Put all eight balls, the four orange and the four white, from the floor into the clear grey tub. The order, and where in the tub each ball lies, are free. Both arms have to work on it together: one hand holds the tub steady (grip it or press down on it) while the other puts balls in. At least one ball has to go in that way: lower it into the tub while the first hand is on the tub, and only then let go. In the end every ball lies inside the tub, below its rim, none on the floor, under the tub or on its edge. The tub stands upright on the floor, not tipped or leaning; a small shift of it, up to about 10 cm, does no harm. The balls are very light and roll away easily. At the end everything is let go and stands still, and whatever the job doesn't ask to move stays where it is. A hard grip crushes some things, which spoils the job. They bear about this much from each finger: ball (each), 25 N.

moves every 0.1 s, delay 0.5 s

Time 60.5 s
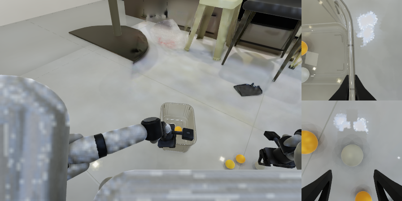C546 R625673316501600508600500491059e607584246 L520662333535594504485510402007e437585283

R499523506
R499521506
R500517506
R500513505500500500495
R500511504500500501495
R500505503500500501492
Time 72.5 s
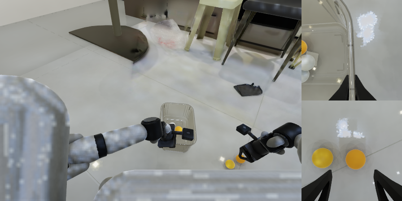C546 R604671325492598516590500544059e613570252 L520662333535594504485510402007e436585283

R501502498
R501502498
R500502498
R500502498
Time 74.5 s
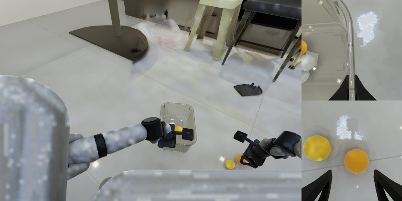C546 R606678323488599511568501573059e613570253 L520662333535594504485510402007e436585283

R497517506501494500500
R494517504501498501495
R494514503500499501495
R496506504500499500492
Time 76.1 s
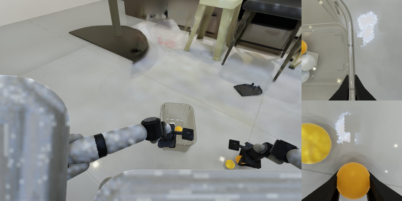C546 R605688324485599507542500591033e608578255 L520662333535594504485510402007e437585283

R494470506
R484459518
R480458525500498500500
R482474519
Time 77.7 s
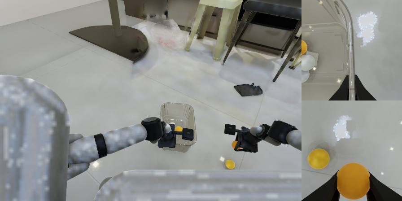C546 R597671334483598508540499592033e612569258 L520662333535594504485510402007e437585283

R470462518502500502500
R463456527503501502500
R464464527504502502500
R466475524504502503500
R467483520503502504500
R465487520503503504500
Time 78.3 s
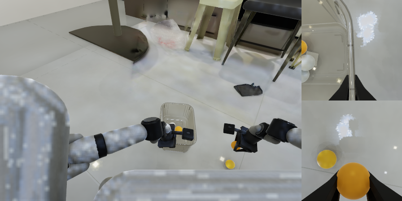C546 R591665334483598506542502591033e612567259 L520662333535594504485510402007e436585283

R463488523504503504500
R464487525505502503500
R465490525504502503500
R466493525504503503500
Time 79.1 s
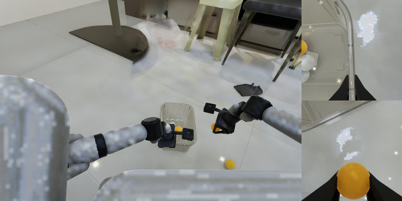C546 R568652347476597511550502587033e607572266 L520662333535594504485510402007e436585283

R468495524504504502500
R467495524504503502500
R468494525505503502500
R468499525505503502500
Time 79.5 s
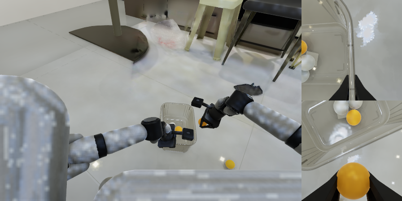C546 R554651354473595514553503585033e600579273 L520662333535594504485510402007e436585283

R469506524504504502500
R470508521503504502500
R475515519504503502500
R480522518504502502500
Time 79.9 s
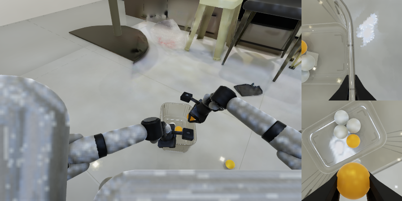C546 R540651363470593519558502581033e589585279 L520662333535594504485510402007e436585283

R485526515503502501500
R489529511
R492530511
R496521508
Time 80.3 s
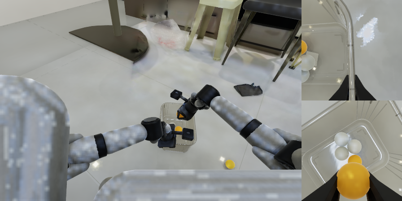C546 R531655369468592522562503579033e580589284 L520662333535594504485510402007e436585283

R497517508
R496517511
R498516509
R498510508
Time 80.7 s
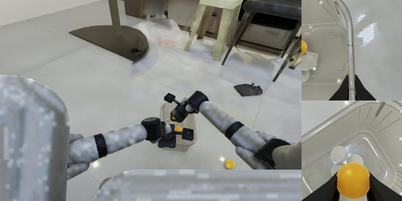C546 R525666373467591524563502578033e571592286 L520662333535594504485510402007e436585283

R499502509503501500522
R501499507502501500522
R502496507502500500514
R501497506
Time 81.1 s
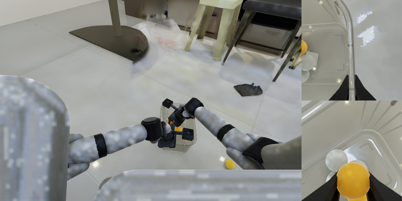C546 R523676373467591524563503578033e565593288 L520662333535594504485510402007e437585283

R501498505
R502498505
R502498504
R504483501
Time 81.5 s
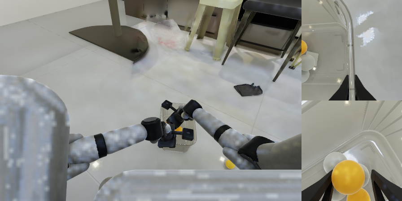C546 R522678374466591524563503578052e563593289 L520662333535594504485510402007e437585283

R506467498
R508452495
R512449490
R524454487500503499507e532497486
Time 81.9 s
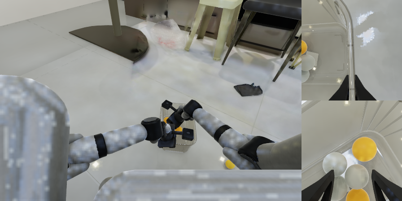C546 R523678374466591525563502578053e564593288 L520662333535594504485510402007e437585283

R534460486500507499507e531498482
R539481484499508500500
R538503480497506499500
R534510480497505499500
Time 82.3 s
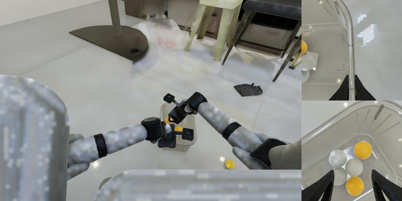C546 R525663374466590526564502577053e571592286 L520662333535594504485510402007e436585283

R531507482498505500500
R533505484499505500500
R533507482498505499500
R531509480498505499500
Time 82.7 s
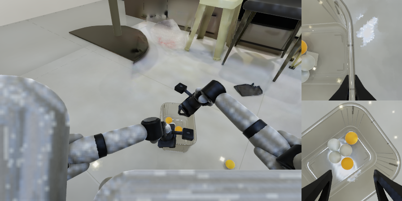C546 R539648370470591530570500571059e584590279 L520662333535594504485510402007e436585283

R530508480499505500500
R530508481499505500500
R529509479499505500500
R528508479499505500500
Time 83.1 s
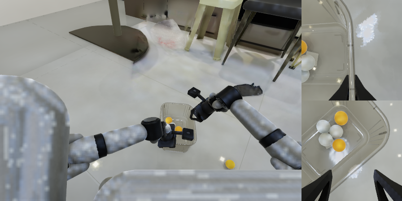C546 R553650364472591531575501566059e590591271 L520662333535594504485510402007e436585283

R527509480499505500500
R527509479499504500500
R526508478499504500500
R526509477498504500500
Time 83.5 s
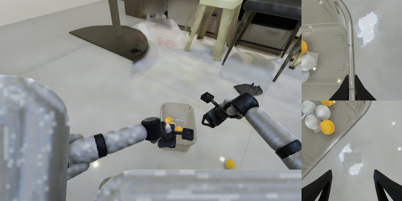C546 R566652358475591532580501559059e595591263 L520662333535594504485510402007e437585283

R523509476498504501500
R523509476498504501500
R522509476499504501500
R521509475499504501500
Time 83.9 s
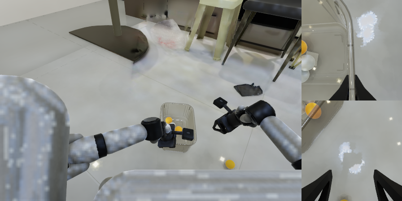C546 R577654352478592534584500554059e598592255 L520662333535594504485510402007e437585283

R521509474498504501500
R520509475498504502500
R520508475499504502500
R521509473498504501500
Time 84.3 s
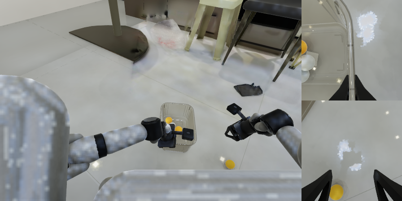C546 R590656345482592535588500547059e599592246 L520662333535594504485510402007e437585283

R519510473498504501500
R519510473498504501500
R521510472499504501500
R520511472498505502500
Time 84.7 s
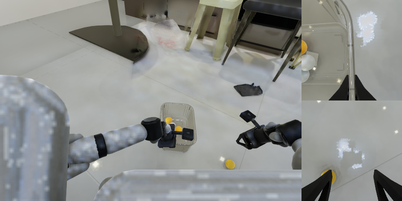C546 R601658336484592536592500540059e599592238 L520662333535594504485510402007e437585283

R520511470498505502500
R519510471498505502500
R520511471498505501500
R518511470499505502500
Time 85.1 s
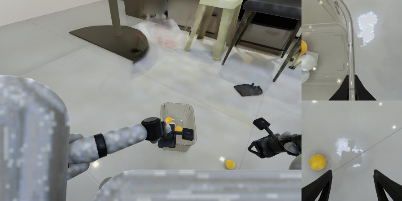C546 R612659327488592536594499534059e598592230 L520662333535594504485510402007e437585283

R519510469499506502500
R518510469498506502500
R516510470499505502500
R518509470499505501500e485507487
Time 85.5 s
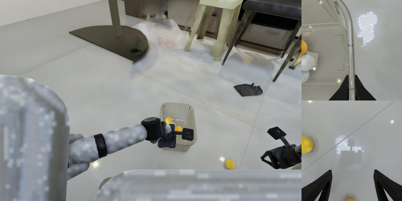C546 R622662317491593536596499527059e596592223 L520662333535594504485510402007e437585283

R517510469499505501500e484509489
R517510469499506501500
R519509467499506501500
R518508468499505501500
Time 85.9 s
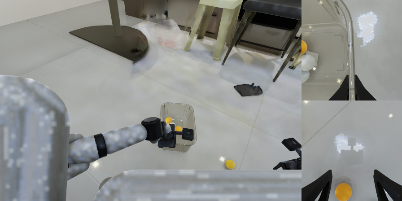C546 R631664306493593535598500520059e593592217 L520662333535594504485510402007e437585283

R516509468499505501500e485508494
R513509471499505501500e483511497
R512509475499505501500
R510504484500503501500
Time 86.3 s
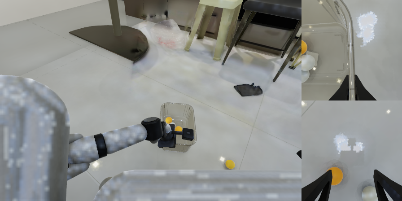C546 R639666295496593536599500513059e588594213 L520662333535594504485510402007e437585283

R506501492
R504504493500502500500e489511505
R503507493e487513508
R503508493
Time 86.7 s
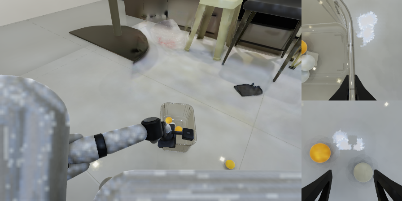C546 R646670282497594534600501505059e584596210 L520662333535594504485510402007e437585283

R503505495500502501500
R504503496
R504503497e491509508
R504504495500502500500e489511509
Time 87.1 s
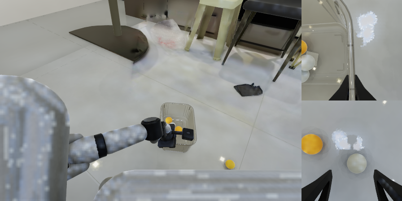C546 R649671277499594533600500503059e582597210 L520662333535594504485510402007e437585283

R502505497
R500503499
hold
Re496504504
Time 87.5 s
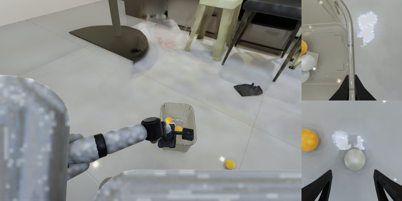C546 R651673274499595532600500501059e579599212 L520662333535594504485510402007e437585283

Re496504504
R499501503
R499501502
hold
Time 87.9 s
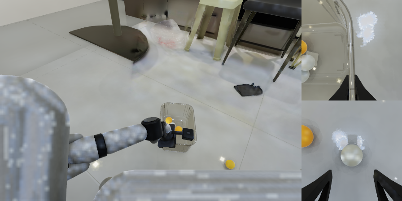C546 R652674273500594533600501499059e577601213 L520662333535594504485510402007e437585283

hold
hold
hold
hold
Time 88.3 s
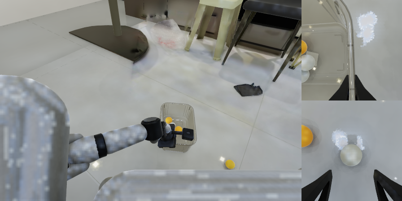C546 R652674273500594533600500499059e576602214 L520662333535594504485510402007e437585283

hold
R500508502
R499514505
R498522507
R500524509
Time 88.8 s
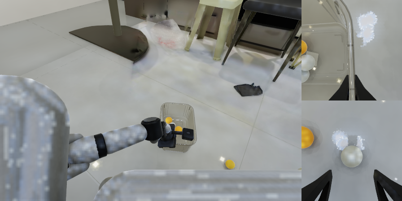C546 R652674274500594534600501499059e576602215 L520662333535594504485510402007e437585283

R501523508e498508518
R502519508e498508517
R500514507501500499495
R500512505500500499495
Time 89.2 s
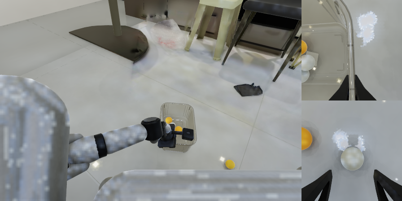C546 R651677275499594534600501499059e577603216 L520662333535594504485510402007e437585283

R501507501500501499492
R501503501500500499492
R502501501500500499492
R502501500500500499492
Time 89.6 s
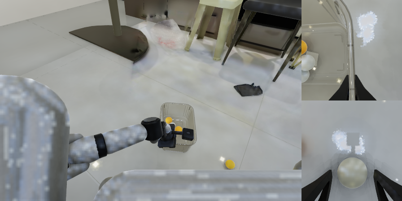C546 R651685278499594534600501499058e577605222 L520662333535594504485510402007e437585283

R502501500500500499492
R502501500500500499492
R501502499499500500492
R500502499500500500492
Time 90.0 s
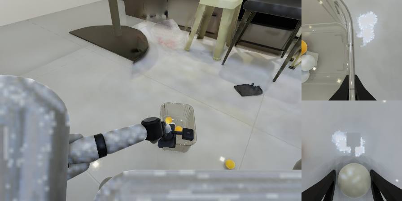C546 R651687278499594534600501499047e577605224 L520662333535594504485510402007e437585283

R499502500500500500492
R499502499500501500495
R500501500500500500495
R498485504500500500506
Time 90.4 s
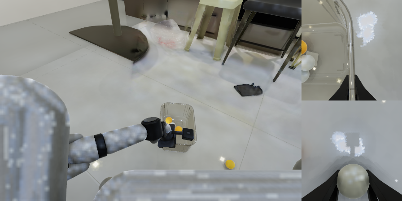C546 R651687279500594534600500499035e577605224 L520662333535594504485510402007e437585283

R495470508
R491459527501498500500
R489462534500497500500
R491478523500497500500
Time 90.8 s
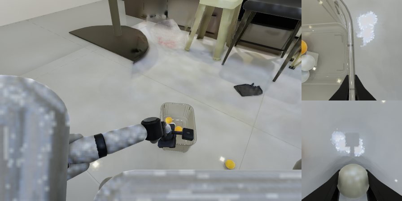C546 R651687279500594534600500499034e577605223 L520662333535594504485510402007e437585283

R497492510
hold
hold
hold
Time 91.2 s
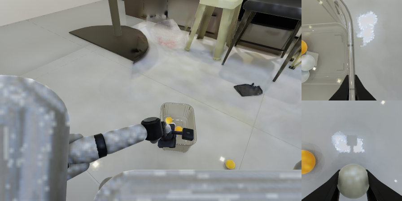C546 R649676286500594534600500499034e576605222 L520662333535594504485510402007e437585283

R491492510500496501500
R483484521501492501500
R478482531502490500500
R479488530502491501500
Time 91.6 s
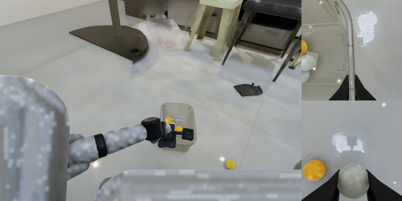C546 R648672290499594535600500501034e577605222 L520662333535594504485510402007e437585283

R478493528502492502500
R478491528502492501500
R478488533502491500500
R479489532502491500500
R478489530503491500500
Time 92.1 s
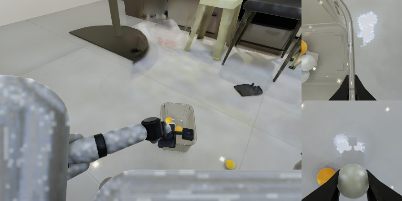C546 R640668299494593535599502512034e578605223 L520662333535594504485510402007e437585283

R477489529503492500500
R476490529502492501500
R475489529502491501500
R476488529502491500500
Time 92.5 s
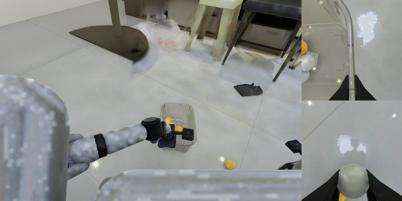C546 R630665309488593536597504523034e580604225 L520662333535594504485510402007e437585283

R476489528502492500500
R475489527503492501500
R474488526503491501500
R473488526502491501500
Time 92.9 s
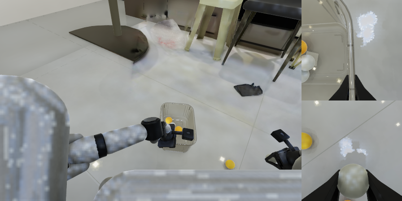C546 R622663318483592536594505533034e581604228 L520662333535594504485510402007e437585283

R472488526502492500500
R473487526503492500500
R473488525503492500500
R474489524503492500500
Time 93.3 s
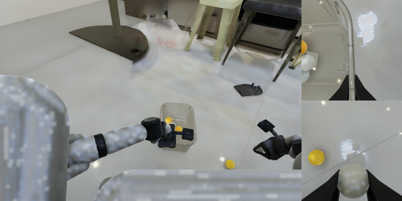C546 R612660328478591536590505543034e584604232 L520662333535594504485510402007e437585283

R472488524503491500500
R472488523503492500500
R472487523503492500500
R471488523503492501500
